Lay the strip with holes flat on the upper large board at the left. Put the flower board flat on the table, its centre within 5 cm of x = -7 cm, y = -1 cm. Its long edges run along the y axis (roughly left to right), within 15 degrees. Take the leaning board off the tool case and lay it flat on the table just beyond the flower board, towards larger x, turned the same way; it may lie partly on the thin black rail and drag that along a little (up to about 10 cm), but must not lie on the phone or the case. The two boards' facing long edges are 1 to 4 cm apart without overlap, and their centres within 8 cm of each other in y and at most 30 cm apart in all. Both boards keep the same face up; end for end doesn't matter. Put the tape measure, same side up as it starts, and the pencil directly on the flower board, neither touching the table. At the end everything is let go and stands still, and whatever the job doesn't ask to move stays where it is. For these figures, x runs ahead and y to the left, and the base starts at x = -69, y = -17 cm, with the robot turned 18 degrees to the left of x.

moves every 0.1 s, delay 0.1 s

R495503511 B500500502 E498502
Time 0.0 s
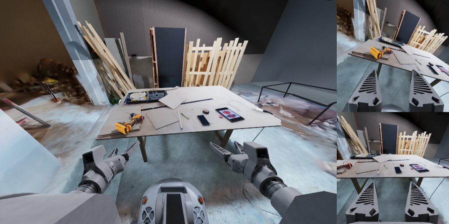C533 R571604335500537593600494502119e552561175 L443607335504542591595470510119e457559173 E500533

R491507522498500500500
R488508531498500500488
R487505535499500500488
R488505534499500500495
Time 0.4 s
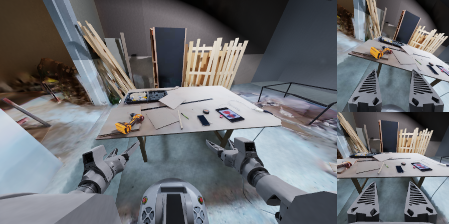C533 R567608343500540592600495502109e554573182 L443607335504542591595470510119e457559173 E500533

R488506534498500499493
R488506536498500499493
R488506536
R488506536499500500493
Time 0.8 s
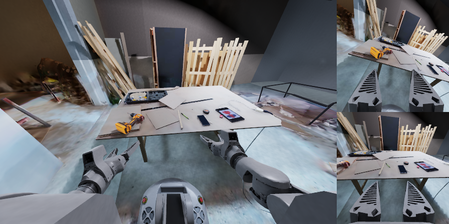C533 R561611355500543590600495502098e554588199 L443607335504542591595470510119e457559173 E500533

R488508535498500500493
R489506536498500500500
R488506536498500500492
R488506536498501500492
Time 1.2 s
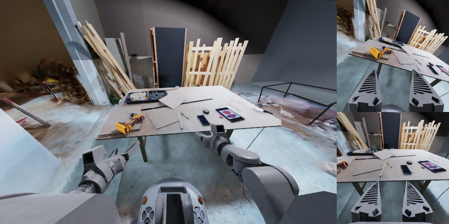C533 R555616368499546589600496503088e553597216 L443607335504542591595470510119e457559173 E500533

R488506535
R488507535498500500492
R487508535498500500492
R487506535498500500500
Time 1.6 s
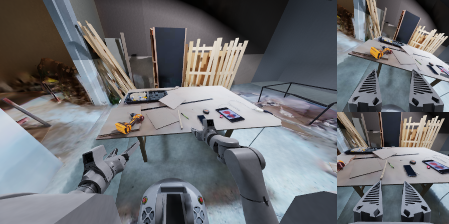C533 R550620381499549587600496503075e549601232 L443607335504542591595470510119e457559173 E500533

R487507535498500500493
R487507535498501499493
R487507534498501499500
R486506534498500500492
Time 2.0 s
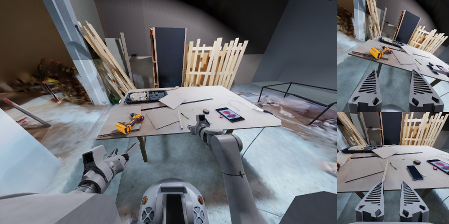C533 R544624394499552585600496503065e545601246 L443607335504542591595470510119e457559173 E500533

R487506535498500500492
R486506535498500500500
R486505536498500500493
R486505536498500500493
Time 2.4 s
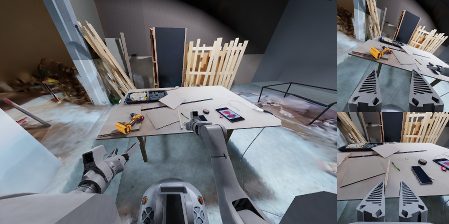C533 R538628407498556583600497504054e542598259 L443607335504542591595470510119e457559173 E500533

R488504536
R489503533499501500493
R490503529499501500492
R491501525e502491525
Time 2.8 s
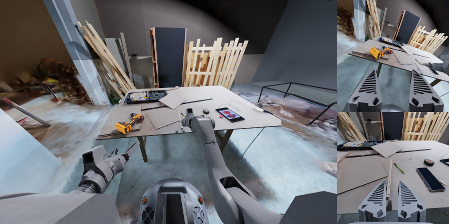C533 R533632419498558581600497504042e539594271 L443607335504542591595470510119e457559173 E500533

R494501520499500500500e506494521
R496500516
R496499514
R496500511
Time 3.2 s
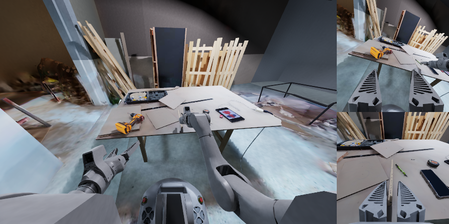C533 R531633425499559580600497504040e539592278 L443607335504542591595470510119e457559173 E500533

R496499509
R497499508
R497499507500500501500e506498509
R497499507e507498509
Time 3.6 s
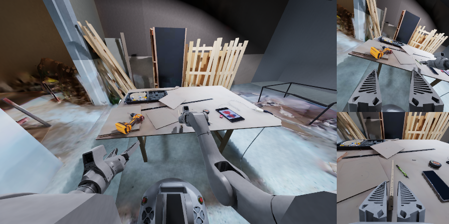C533 R529634428498560580600497504040e539590280 L443607335504542591595470510119e457559173 E500533

R500499508
R498499507
R498498504
R498498502
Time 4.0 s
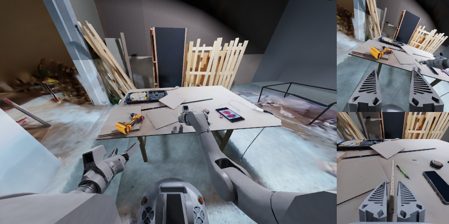C533 R529634430498560580600497504040e540590282 L443607335504542591595470510119e457559173 E500533

R498498501
R498498501
R498498501
R499498501
hold
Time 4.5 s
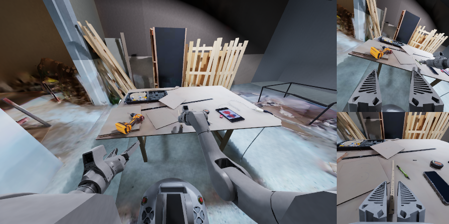C533 R529634430498560580600497504040e540590283 L443607335504542591595470510119e457559173 E500533

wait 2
R500510504
R499520507499500500500
R499524506
R499519506500499500500
R500516505e509502503
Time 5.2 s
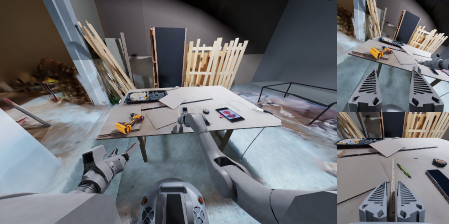C533 R528641433498560580600497504040e541589284 L443607335504542591595470510119e457559173 E500533

R500513503e509501503
R505510503
R503508502499499500500
R501508502
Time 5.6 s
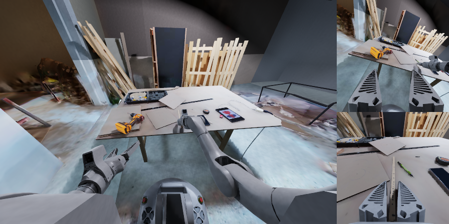C533 R528645434498560580600497505040e543589285 L443607335504542591595470510119e457559173 E500533

R500506502
R500506501
R499506501
R499507501
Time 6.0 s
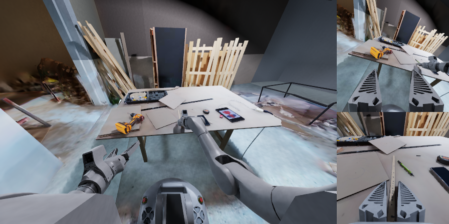C533 R529647435497560580600498505040e543589286 L443607335504542591595470510119e457559173 E500533

R499505501
R499503500500500500492
R500501500500500500492
R500501500500500500484
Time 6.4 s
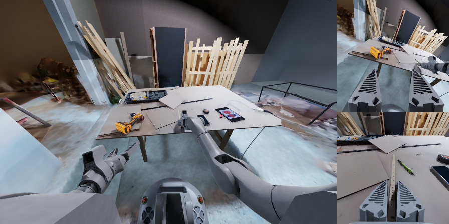C533 R528649435497560580600498505033e543589286 L443607335504542591595470510119e457559173 E500533

R500501499500500500484
R500501499500500500485
R500501499500500500490
R500501499500500500491
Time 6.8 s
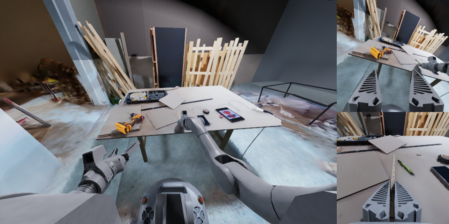C533 R528649435497560580600498505014e543589286 L443607335504542591595470510119e457559173 E500533

R500501499500500500491
R500501499500500500495
R500501500500500500495
R500501500500500500495
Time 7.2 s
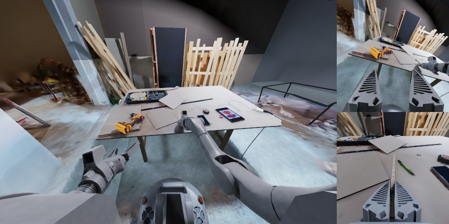C533 R528649435497560580600498505013e543589286 L443607335504542591595470510119e457559173 E500533

hold
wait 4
R501487500 L503499502501503503500
R501473500 L506498503502507505500
R500462499501499500490 L508498505503510508493e460501499
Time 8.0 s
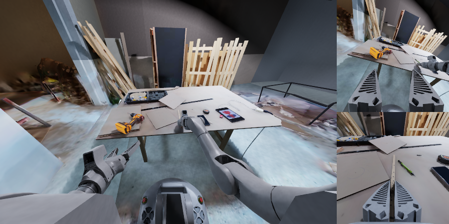C533 R528647435497560580600498506013e543589286 L444607335505541591596472508119e455559173 E500533

R499458499501498499490 L509497507503511509493e453501501
R500466499 L510497506503510507500
R498471489503493497490 L511496506504511508496
R495472478506487496490 L512496507504513510500
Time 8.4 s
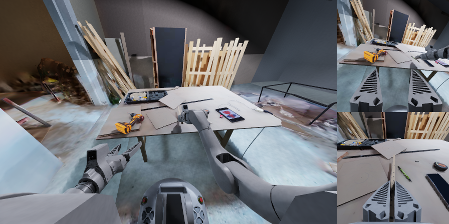C533 R528633433495559580600496509013e545589286 L447606337513539591598482493111e442560173 E500533

R498487481504490497490 L508497505503509507500
R500495479503489496490 L509497506503509507495
R494493472505485494490 L510497507504512510495e469503510
R496492466507483493490 L512495508504515512492e463503514
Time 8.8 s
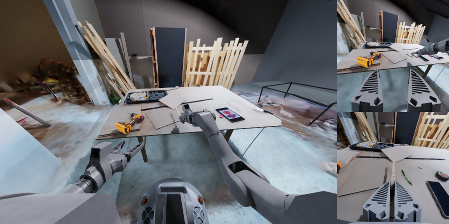C533 R526626425484554583596490525013e556595279 L451605339522537590598494479104e433561175 E500533

R496493466507482493490 L514496508504516512495
R496493466506482493490e557503476 L514496508505515512493
R496492466506482493490 L513496508505515512495
R496491467507482493490 L513495508505515512492
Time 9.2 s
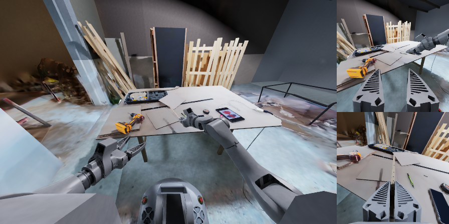C533 R523623412469548582586478546013e576598269 L456603342534537586591511459094e420563181 E500533

R494492466507482493490 L513495509505515512495
R493493465507482493490 L513495508505515512493
R495492465507482493490 L513496508504515512500
R497491467507482492490 L513496508504515512493
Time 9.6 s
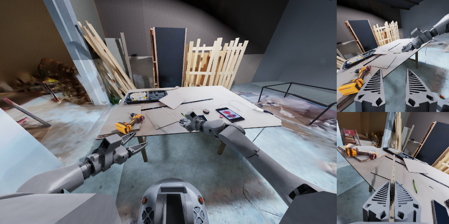C533 R521619399452544576570466563013e594595261 L462602344546538580577527443084e409564190 E500533

R496491466507482492490 L512496509505515512495
R495491467507482493490 L512495509505515512492
R494492466507482493490 L512495509505515512495
R494491466507482493490 L512495509505515512493
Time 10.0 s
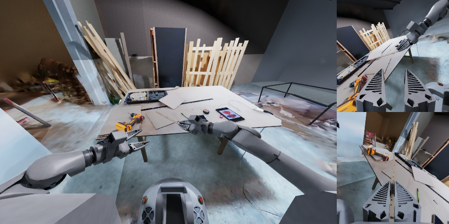C533 R519616386439542567548453574013e608587255 L467601347555542572559542431074e399563201 E500533

R494491465507482493490 L511495509505515512500
R494492466507482493490 L511495509505515512493
R494493467506483493490e515485494 L510495508505514512495
R498496480504490496490e508492496 L506496506504509508500
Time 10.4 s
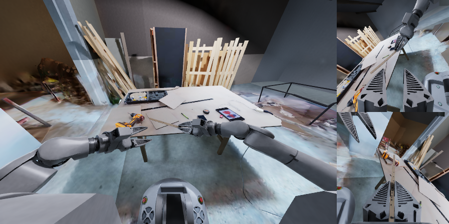C533 R516612373427542554524442578013e617580252 L472600349562548563536553424065e390561213 E500533

R498497483503492497490 L506497505503508506495
R498496483503491496490 L507499504502508507495
R498496484504490496490 L507498504503508507500
R498497488503493497490 L505498503502506505500
